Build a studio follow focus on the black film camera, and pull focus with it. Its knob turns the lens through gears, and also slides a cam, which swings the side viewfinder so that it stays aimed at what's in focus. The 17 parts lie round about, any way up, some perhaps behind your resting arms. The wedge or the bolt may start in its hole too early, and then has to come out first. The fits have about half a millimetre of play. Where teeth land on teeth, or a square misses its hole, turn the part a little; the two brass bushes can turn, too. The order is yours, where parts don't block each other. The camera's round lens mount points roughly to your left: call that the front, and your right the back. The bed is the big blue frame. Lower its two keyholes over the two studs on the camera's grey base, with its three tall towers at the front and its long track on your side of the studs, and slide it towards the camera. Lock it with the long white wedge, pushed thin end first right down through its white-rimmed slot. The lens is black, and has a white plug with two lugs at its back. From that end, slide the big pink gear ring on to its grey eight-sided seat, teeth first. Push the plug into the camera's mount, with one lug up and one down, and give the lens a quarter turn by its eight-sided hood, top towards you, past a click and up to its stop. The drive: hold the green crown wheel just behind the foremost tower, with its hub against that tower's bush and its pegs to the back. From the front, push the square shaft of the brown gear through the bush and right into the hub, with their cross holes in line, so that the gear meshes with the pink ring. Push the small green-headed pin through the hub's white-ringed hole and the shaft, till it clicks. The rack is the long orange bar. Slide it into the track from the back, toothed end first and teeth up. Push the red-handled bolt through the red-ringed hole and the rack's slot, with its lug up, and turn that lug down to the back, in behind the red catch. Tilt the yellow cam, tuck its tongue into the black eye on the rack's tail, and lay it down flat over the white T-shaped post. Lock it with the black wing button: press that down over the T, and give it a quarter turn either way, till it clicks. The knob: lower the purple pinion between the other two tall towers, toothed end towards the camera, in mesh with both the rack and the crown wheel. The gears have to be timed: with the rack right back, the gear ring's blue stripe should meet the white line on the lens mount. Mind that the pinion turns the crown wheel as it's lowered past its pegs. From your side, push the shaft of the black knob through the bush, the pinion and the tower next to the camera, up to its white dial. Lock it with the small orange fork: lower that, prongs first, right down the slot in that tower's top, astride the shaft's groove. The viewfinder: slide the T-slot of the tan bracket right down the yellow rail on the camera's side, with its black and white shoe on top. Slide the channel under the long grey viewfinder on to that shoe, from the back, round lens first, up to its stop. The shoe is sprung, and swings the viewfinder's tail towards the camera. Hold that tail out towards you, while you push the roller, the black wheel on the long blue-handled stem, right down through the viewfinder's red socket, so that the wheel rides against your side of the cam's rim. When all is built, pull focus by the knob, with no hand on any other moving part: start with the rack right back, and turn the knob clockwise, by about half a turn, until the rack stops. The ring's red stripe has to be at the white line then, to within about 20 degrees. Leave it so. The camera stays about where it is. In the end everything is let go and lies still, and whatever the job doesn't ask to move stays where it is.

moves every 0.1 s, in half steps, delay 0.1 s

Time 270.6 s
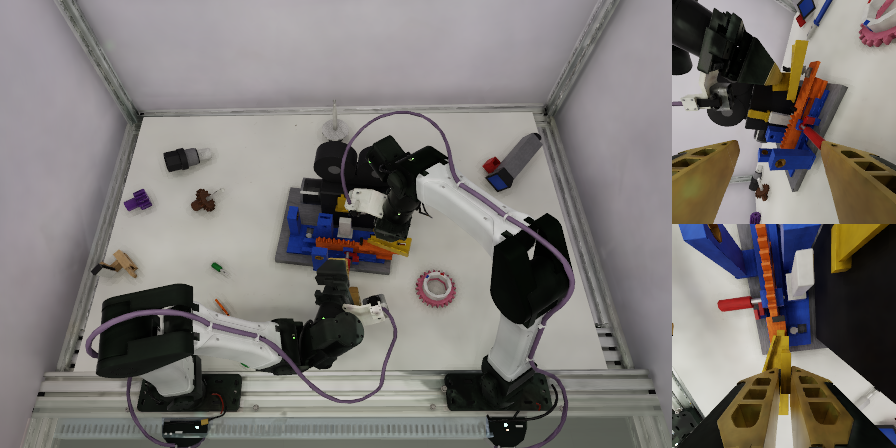C561 R526718366489599504526499597008 L503714344531524592529589466080

hold
hold
hold
R500502500498500497493
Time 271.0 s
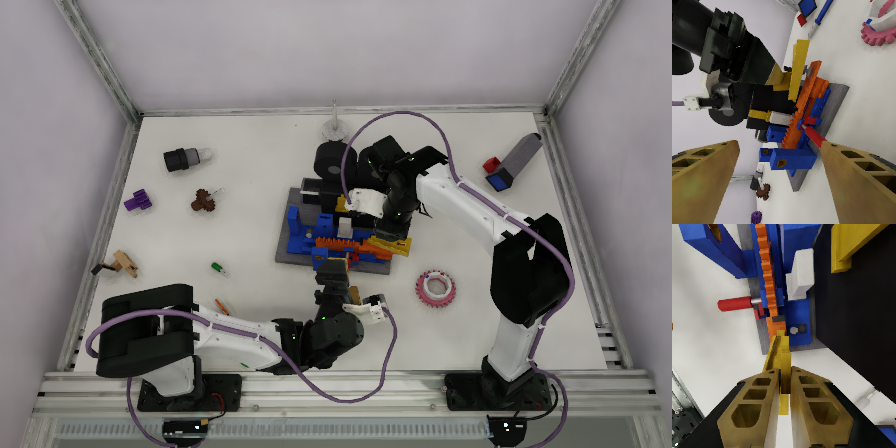C561 R526718366489599504526499597008 L503713344531524592529590467080

R499506498497502495493
R494508502497502495493
R491504504498500494493
R486498504
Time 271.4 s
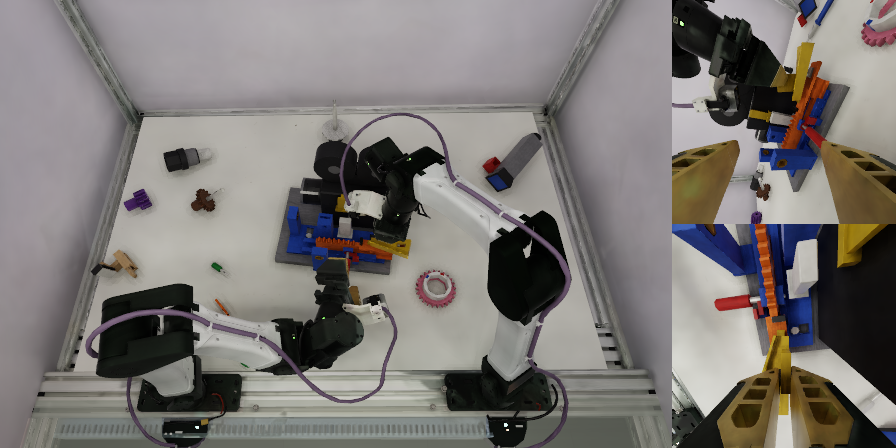C561 R526720366490599502526500596008 L503713344531524592529590467080

R486496504
R489498502
R491498501
R494498502
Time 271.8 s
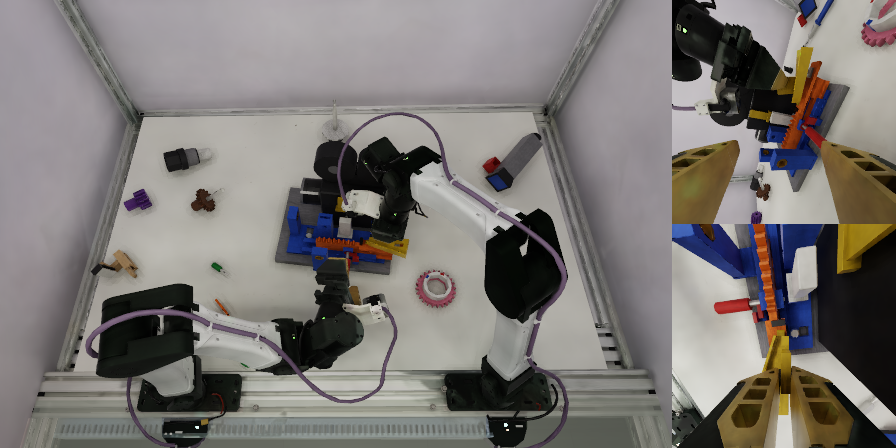C561 R525720366490599502526501596008 L503713344531524592529590467080

R494498502
R493498500
R493498500
R494498502
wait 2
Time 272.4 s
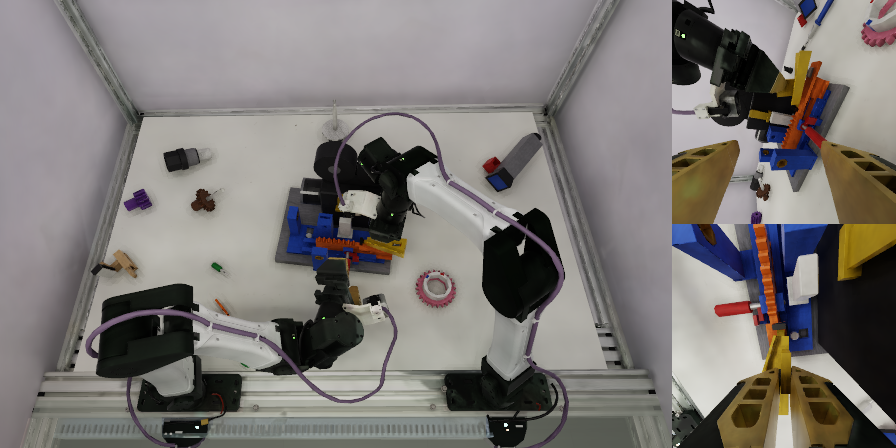C561 R523720366491600503526500597008 L503713344531524592529590467080

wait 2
R502498499
R499498498
R496498498
R492498498499500498493
R492498498
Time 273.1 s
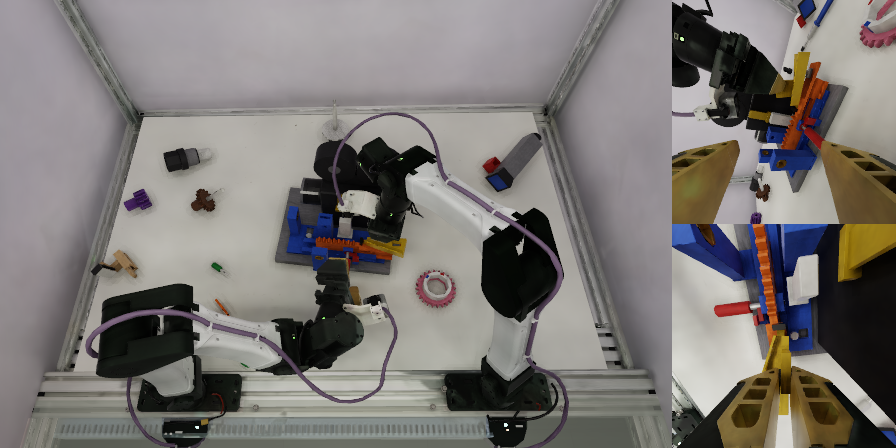C561 R523720366492600503526499597008 L503713344532524592529590466080

R489498498
R492500495
R491500494499498503493
R491500494499494506493
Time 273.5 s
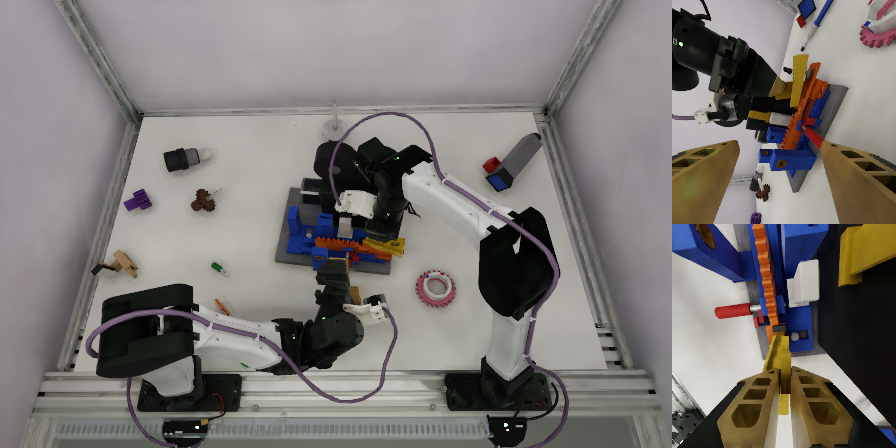C561 R523720366493600503526499596008 L503713344532524592529590466080

R490500495499490506493
R488500496500484507493
R487500499498480508493
R487502502499478510493
R485502503499478510493
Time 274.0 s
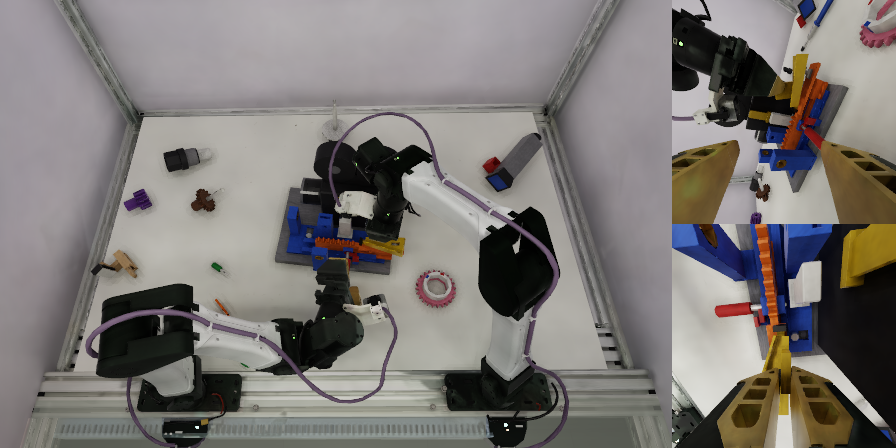C561 R522720366494600503523498597008 L503713344532524592529590466080

R488502503498482511493
R488502503498486511493
R488502503497490509493
R491502504497492509493
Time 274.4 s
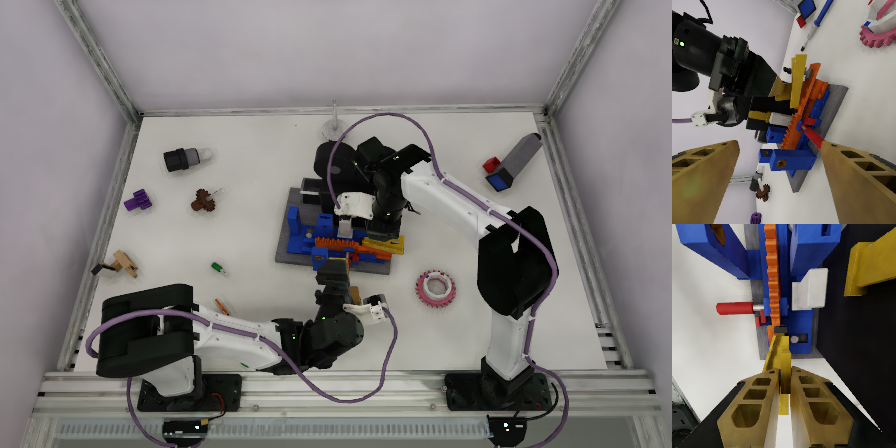C561 R522720367493600503517498599008 L503713344532524592529590466080

R492502503497494509493
R494502502497496509493
R494502502497496509493
R493502500498496508493
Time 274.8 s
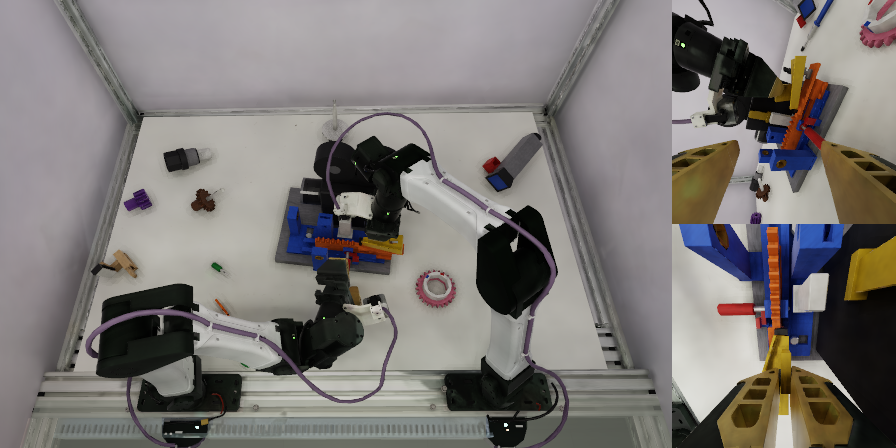C561 R521720367492600503515499599008 L503713344532524592529590466080

R492502498497496507493
R494500499
hold
hold
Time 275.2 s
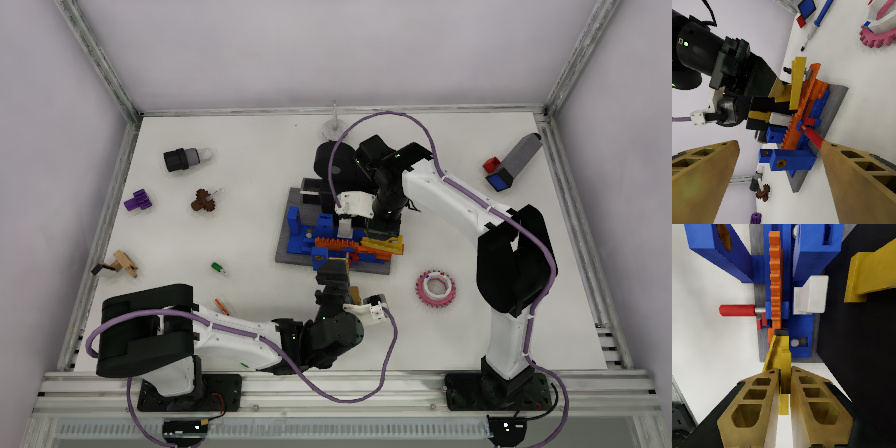C561 R521720367489599501514500599008 L503713344532524592529590466080

hold
hold
R492500503503500508493
R485498507506498513493
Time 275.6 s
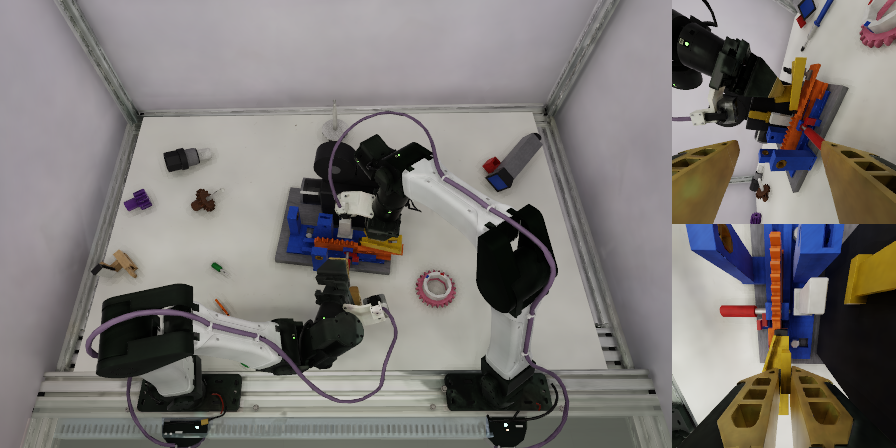C561 R521721367488599501514501599008 L503713344532524592529590466080

R492500505506498517493
R498500504508498519493
R502502503508498519493
R502502503508498519493
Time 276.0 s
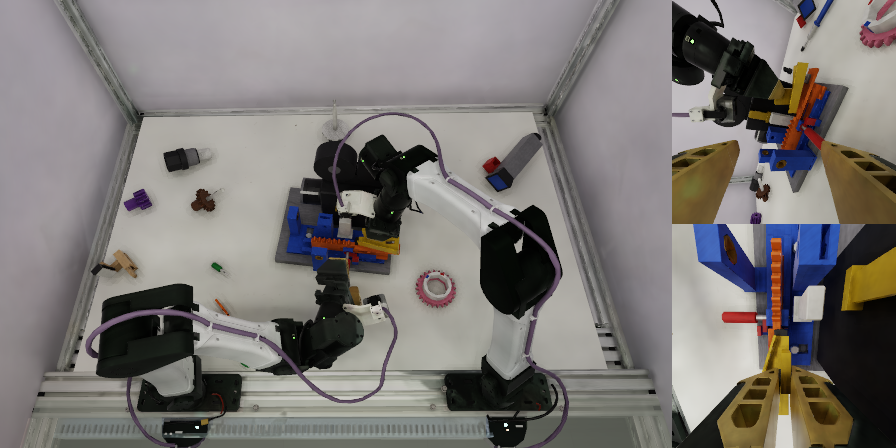C561 R520721367480598501513502599008 L503713344532524592529590466080

R502502503508498519493
R504502502509498521493
R504502502510498520493
R504502502510498520493
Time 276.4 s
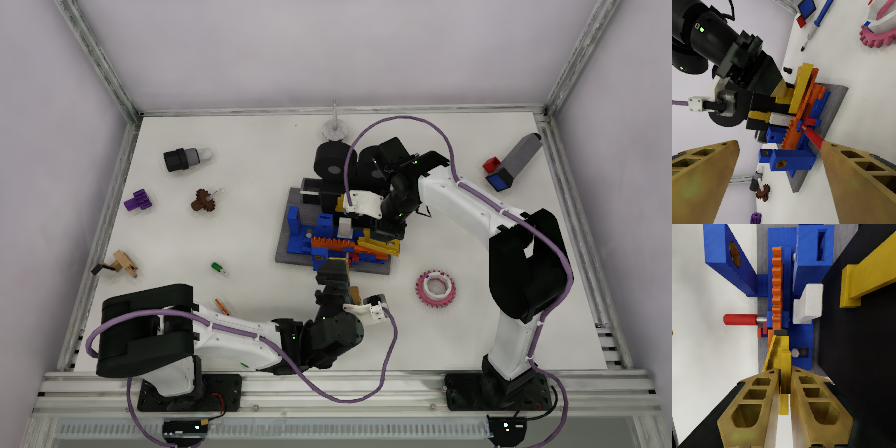C561 R520722367470595502513502599008 L503713344532524592529590466080

R506502501509498518493
R507504500508500516493
R509506499509500513493
R512508497508500512493
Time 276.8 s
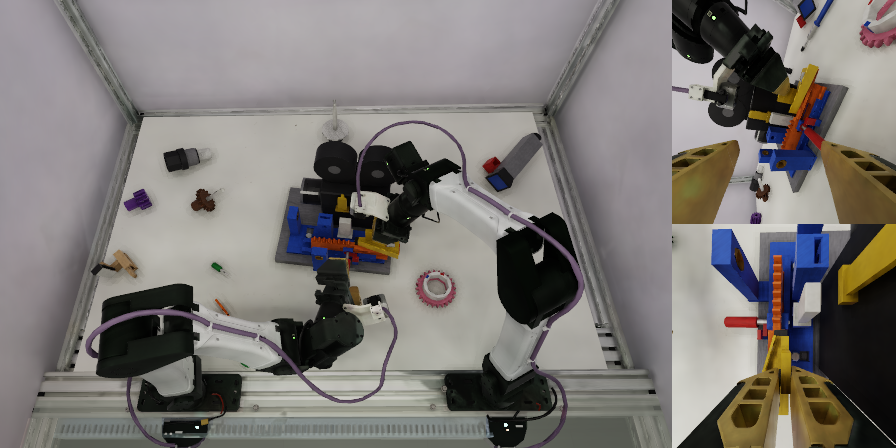C561 R521723367460592503513502599008 L503713344532524592529590466080

R511506498507500507493
R514508496
R518512491502502499493
R518512491
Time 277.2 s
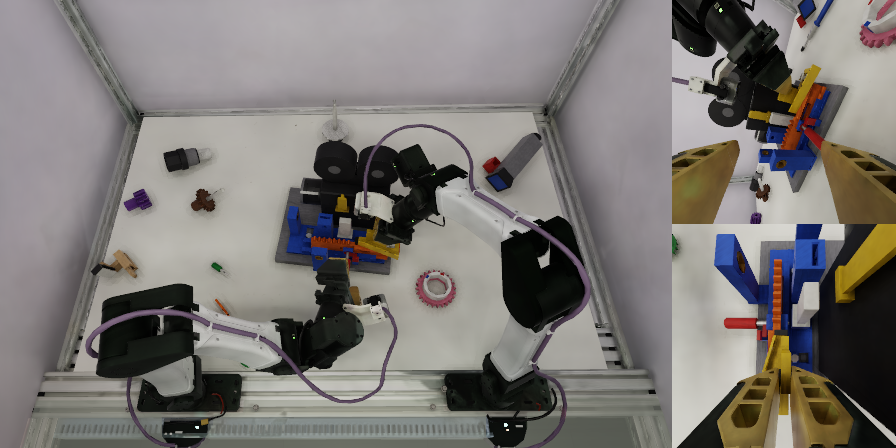C561 R521723367455589505513501599008 L503713344532524592529590466080

R516512487
R514514489
R515512490
R515514490
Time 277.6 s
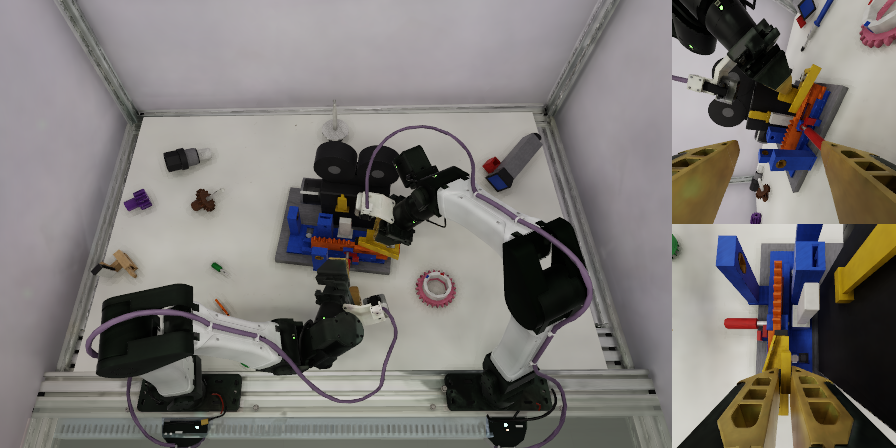C561 R521723367454589505513501599008 L503713344532524592529590466080

R515514490
R514514489
R515514490498500494493
R515512490498500494493
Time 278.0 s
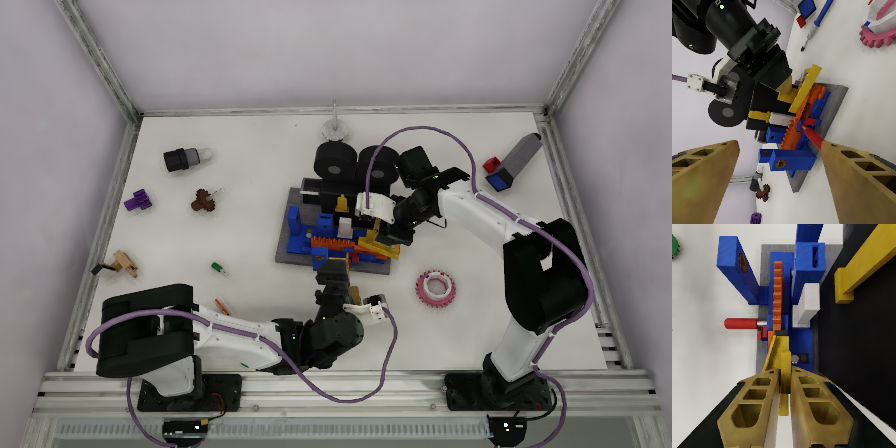C561 R521723367454588506513500599008 L503713344532524592529590466080

R515514490498500494493
R515514490498500494493
R513512491497500492493
R513512491497500492493
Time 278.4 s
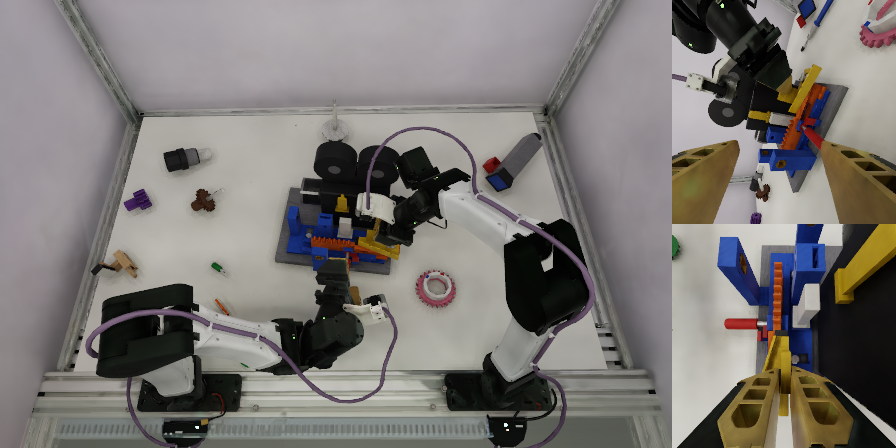C561 R521723367453588506513500599008 L503713344532524592529590466080

R515512493497500492493
R515512493497500492493
R515512493497500492493
R515512493497500492493
R515512493497502492493
R515512493497502492493
R513512491497502492493
R515512493497502492493
R513512494497502492493
R508506497498500497493
R500502500500500500493
R500502500500500500514
R503502501500500500514
R501500502500500500511
R498490511
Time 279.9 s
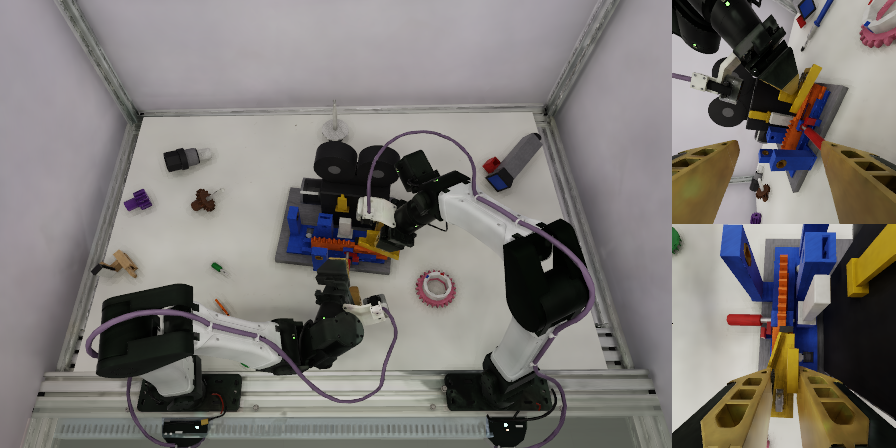C561 R522725365454589504511501599020 L503713344532524592529590466080

R494486513
R494486513
R502482503498502501500
R511478491494500499500
R524454496497500499500
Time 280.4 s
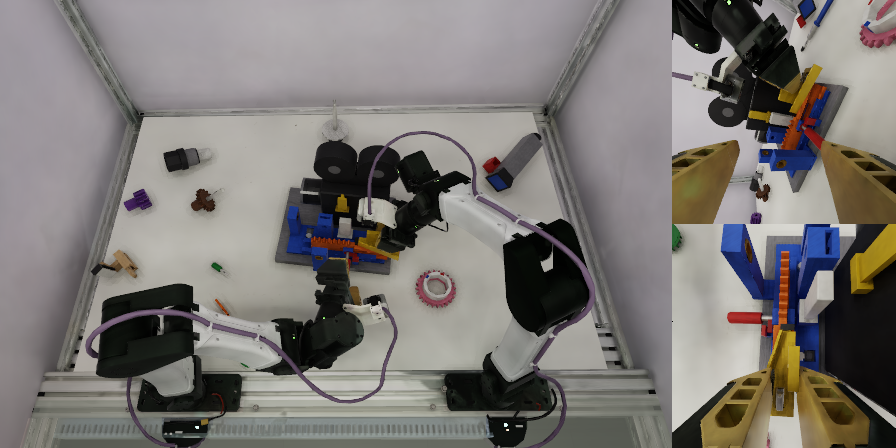C561 R523725365455589504511502599020 L503713344532524592529590466080

R533430503502502499500
R545420521512508500511
R549414539522514500511
R553414549527518501506
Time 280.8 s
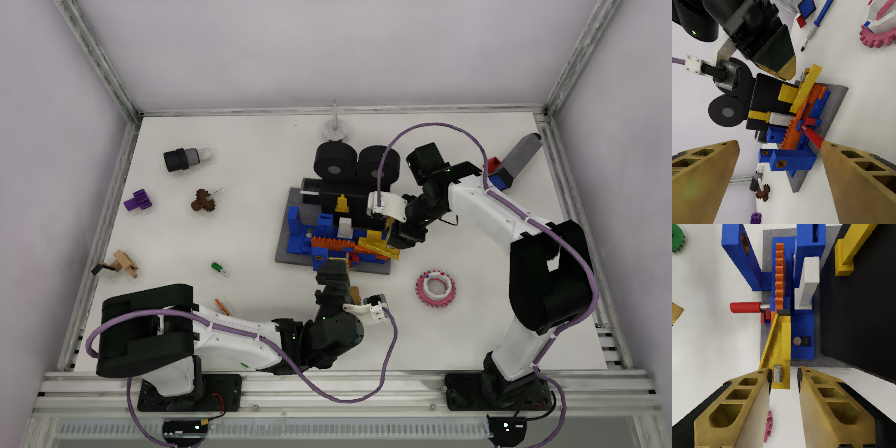C561 R529721366457590503515504599027 L503713344532524592529590466080

R558416556529520498514
R562420555531522496514
R566420555532524494507
R547432539527518497500
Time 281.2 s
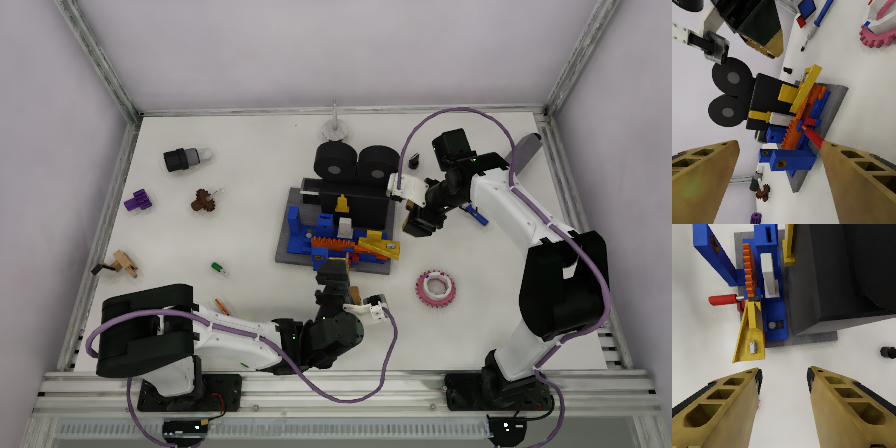C561 R539715374459590516526495596043 L503713344532524592529590466080

R537430543528518499513
R534430545528518503513
R539422553531522504508
R543414563535526506500
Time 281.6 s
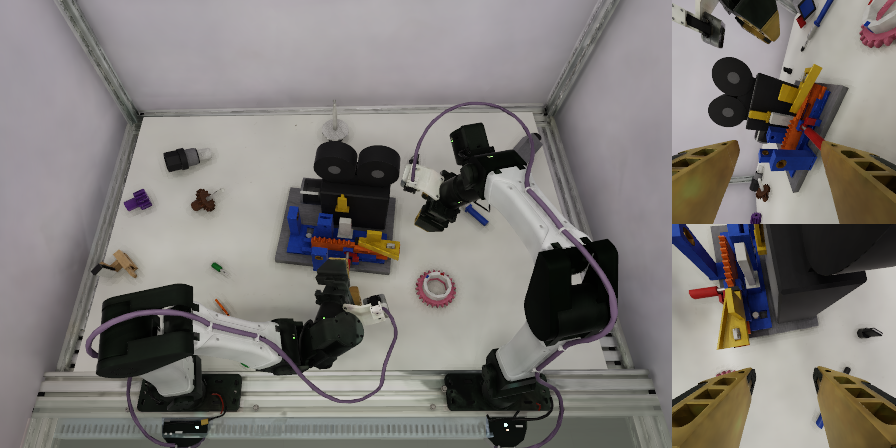C561 R546712377463590523534490594055 L503713344532524592529590466080

R528426584534530511506
R516440602531530515506
R507454610528530518500
R501480616523530521500
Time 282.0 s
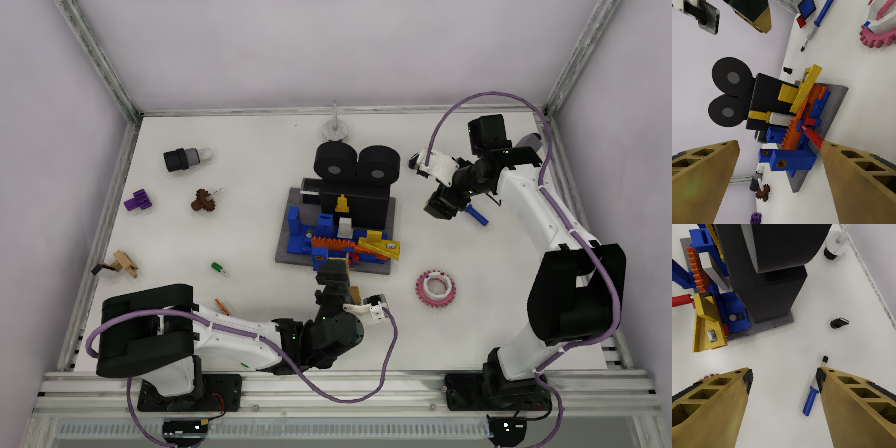C561 R552707385464587534546484588061 L503713344532524592529590466080

R499498615517528522500
R496502615516528525500
R493482593519520521500
R492480591521520522500
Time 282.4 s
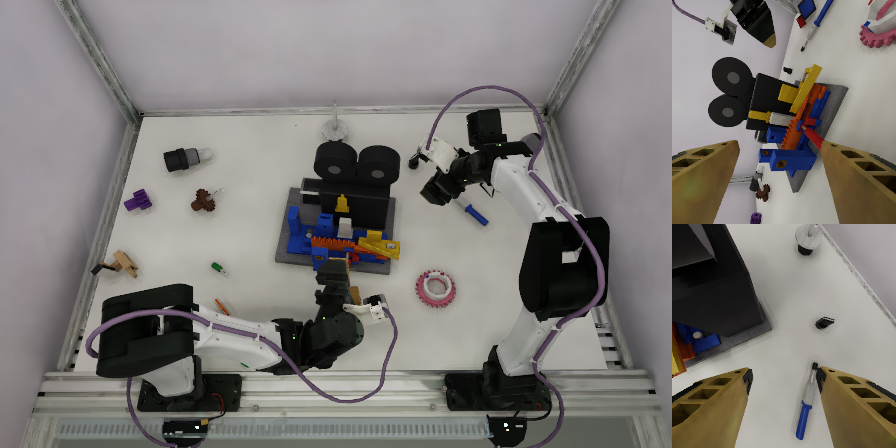C561 R553714398464585539558488581061 L503713344532524592529590466080

R492480598521520525500
R494494611519522526500
R497510609517522527500
R499508598516522525500
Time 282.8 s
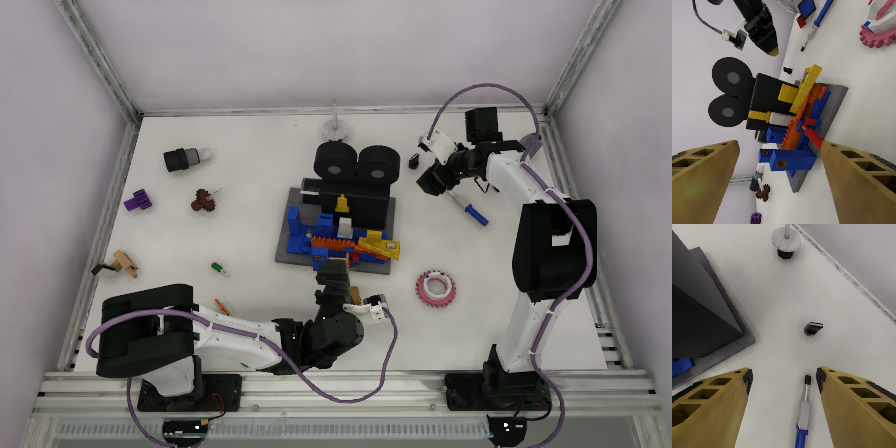C561 R554720408462582543566492575061 L503713344532524592529590466080

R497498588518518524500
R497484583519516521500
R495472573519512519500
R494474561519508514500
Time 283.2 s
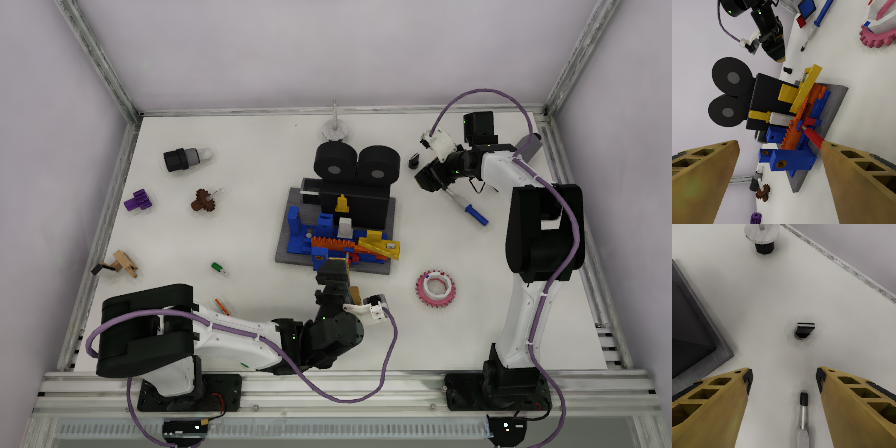C561 R555728415460580545573498568061 L503713344532524592529590466080

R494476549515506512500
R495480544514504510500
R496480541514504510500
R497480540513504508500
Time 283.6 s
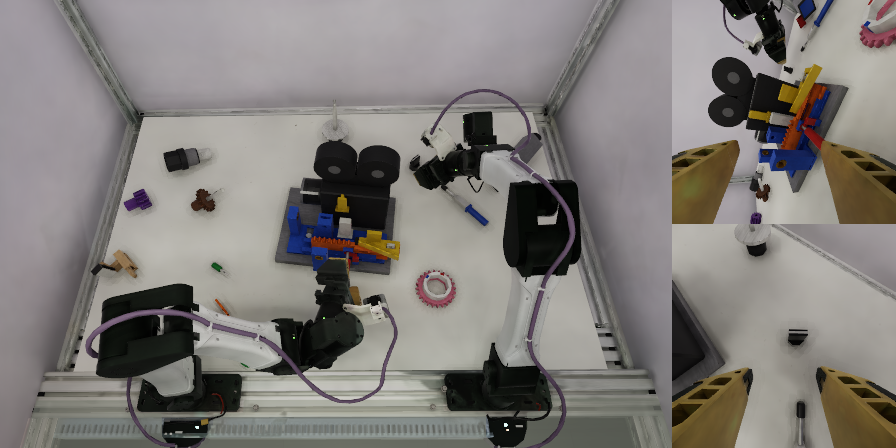C561 R556730418459579546575499567061 L503713344532524592529590466080

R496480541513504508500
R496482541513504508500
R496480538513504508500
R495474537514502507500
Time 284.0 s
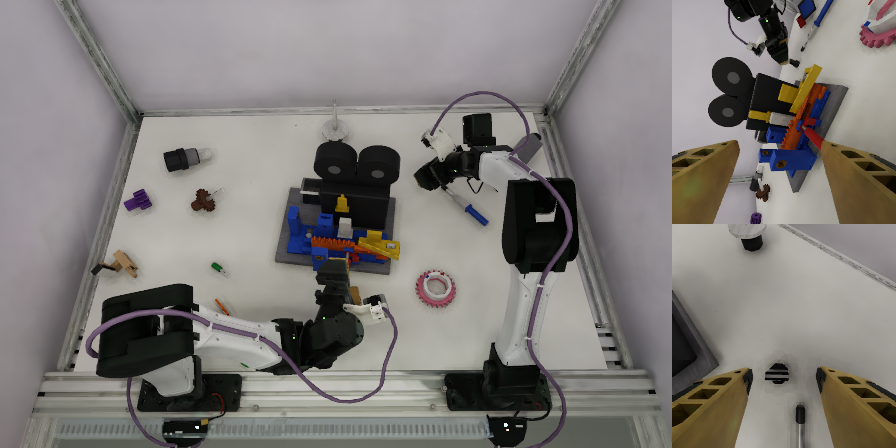C561 R556733419459579545575501566061 L503713344532524592529590466080

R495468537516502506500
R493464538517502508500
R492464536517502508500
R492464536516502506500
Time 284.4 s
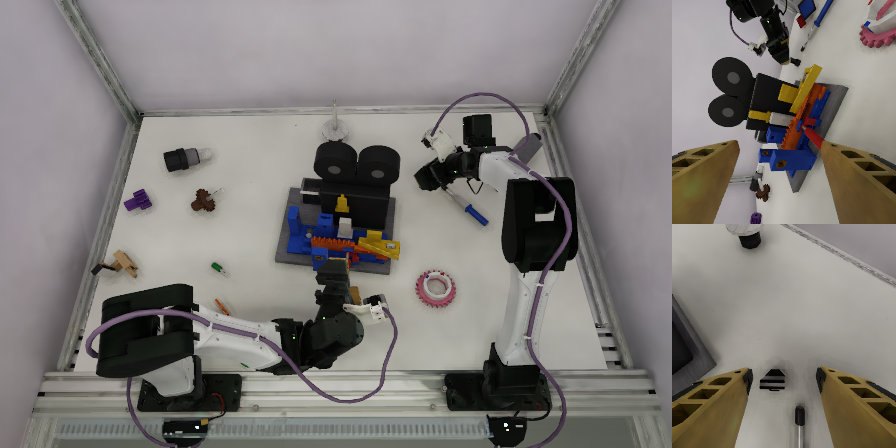C561 R557734419460579545576501565061 L503713344532524592529590466080

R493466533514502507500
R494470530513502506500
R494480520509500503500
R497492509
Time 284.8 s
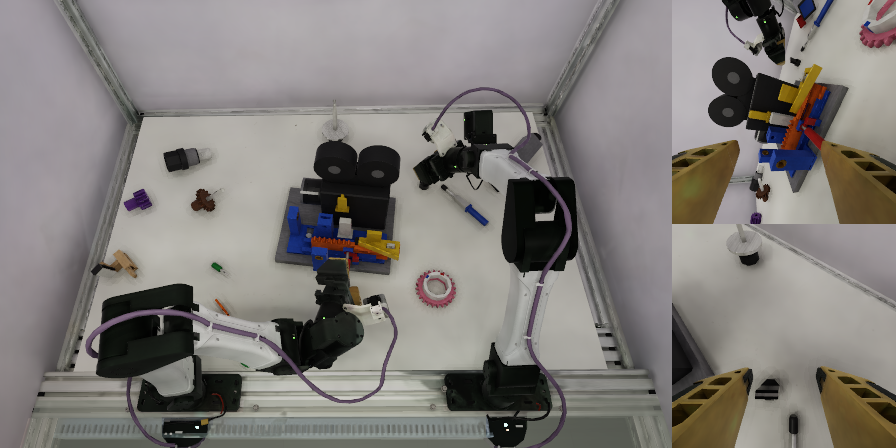C561 R556730423458576550576499565061 L503713344532524592529590466080

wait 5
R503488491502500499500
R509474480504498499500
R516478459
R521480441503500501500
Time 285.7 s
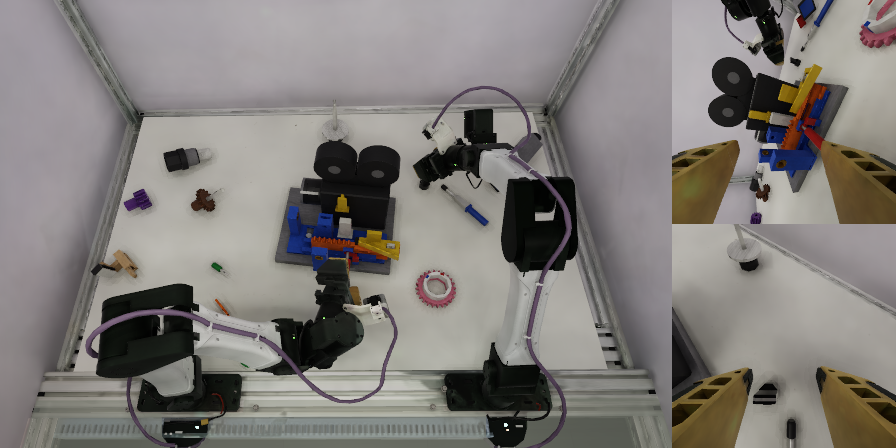C561 R556730423457575551576499565061 L503713344532524592529590466080

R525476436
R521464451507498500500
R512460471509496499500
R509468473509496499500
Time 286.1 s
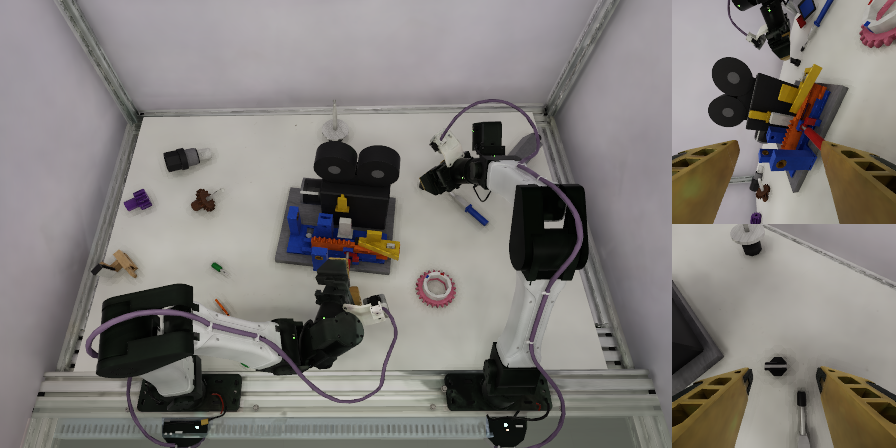C561 R559731415457576549577503563061 L503713344532524592529590466080

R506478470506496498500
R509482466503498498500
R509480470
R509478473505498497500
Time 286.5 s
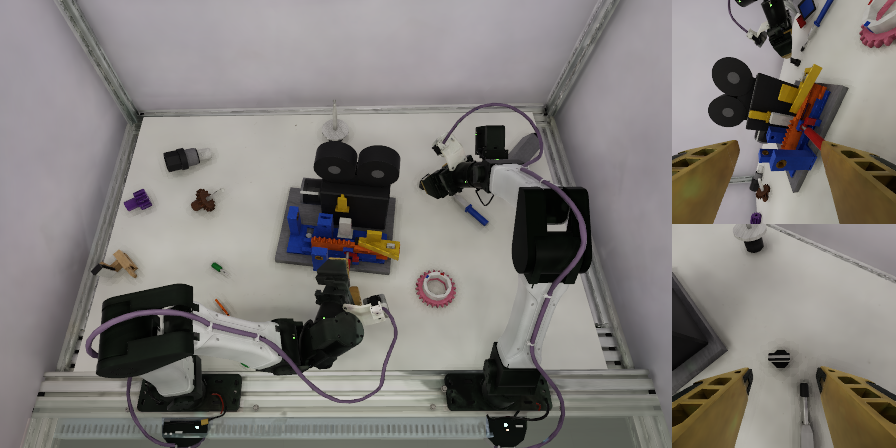C561 R560732412457576548577504563061 L503713344532524592529590466080

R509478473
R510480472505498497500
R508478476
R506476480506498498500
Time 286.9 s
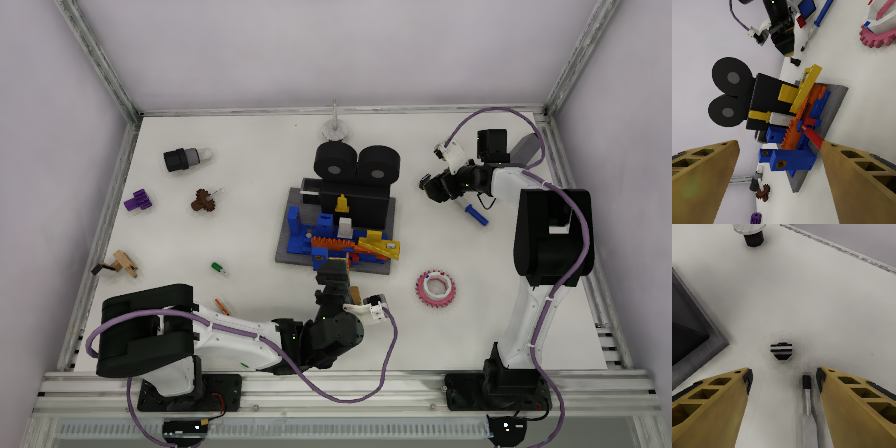C561 R561733410457577547578504563061 L503713344532524592529590466080

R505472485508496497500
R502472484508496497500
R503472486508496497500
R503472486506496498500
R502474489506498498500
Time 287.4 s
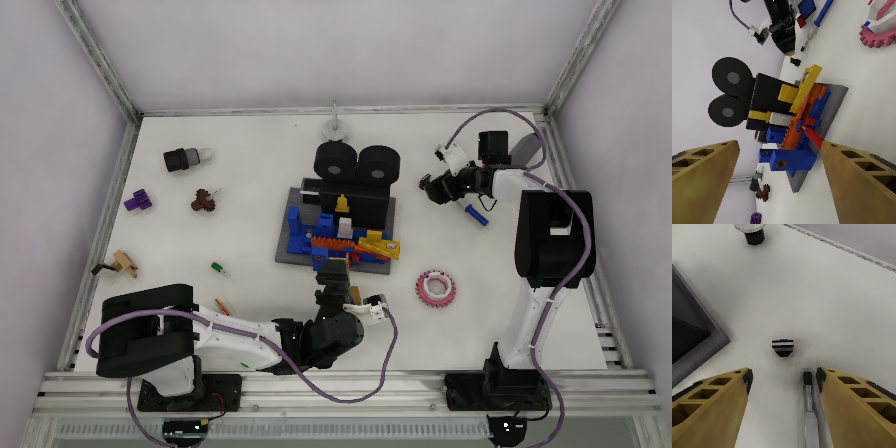C561 R561732409457577548578504563061 L503713344532524592529590466080

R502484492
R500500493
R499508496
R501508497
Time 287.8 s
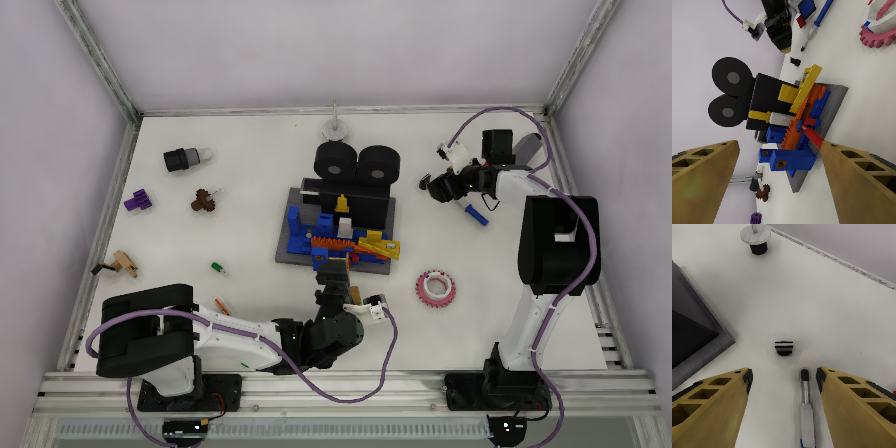C561 R562729408457575550577501564061 L503713344532524592529590466080

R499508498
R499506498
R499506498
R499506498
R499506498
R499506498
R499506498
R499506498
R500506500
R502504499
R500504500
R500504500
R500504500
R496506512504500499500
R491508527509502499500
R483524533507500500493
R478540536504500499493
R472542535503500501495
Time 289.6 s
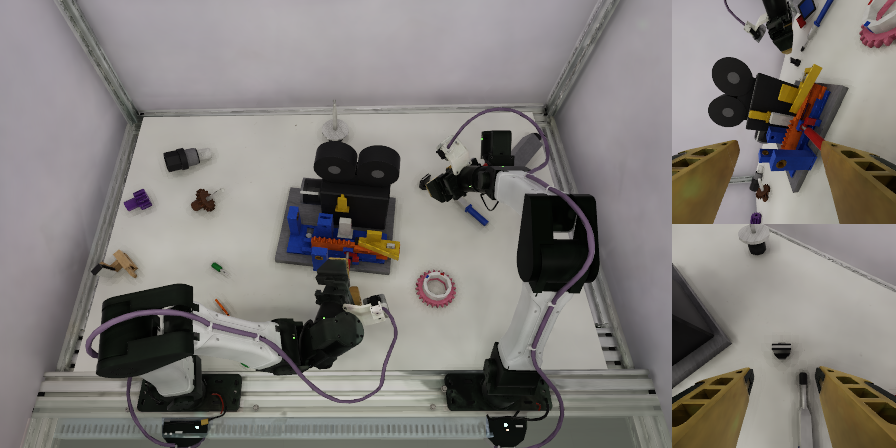C561 R561731410457575551577501564057 L503713344532524592529590466080

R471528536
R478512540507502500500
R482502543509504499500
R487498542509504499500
